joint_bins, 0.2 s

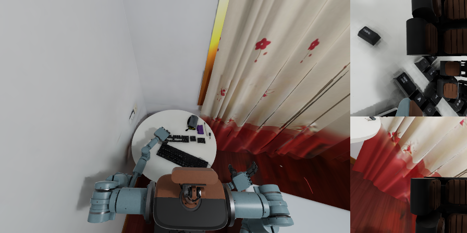R joints 88 -93 32 68 -98 -131 -38, 276 -411 142, 78 1 -62, -4 100 -2, 144, tips -79 -43 124, -125 -203 92, -100 -217 87, -14 -82 62, 6 -92 53. L joints -109 -89 -78 58 -97 -21 -62, 571 172 26, 3 28 -96, 98 -21 -3, 38, tips -73 77 105, -75 122 111, -54 139 112, -12 82 61, 8 92 54. Camera -103 67 1176, 64 1 -77, 3 -100 1

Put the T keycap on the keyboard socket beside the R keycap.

128 128 128 128 128 128 128 253 128 128 128 128 128 128 128 128 128 128 128 128 128 128 128 129 128 127 128 126 127 131 68 128 128 128 128 128 128 128 128 128 128 128 128 128 128 128
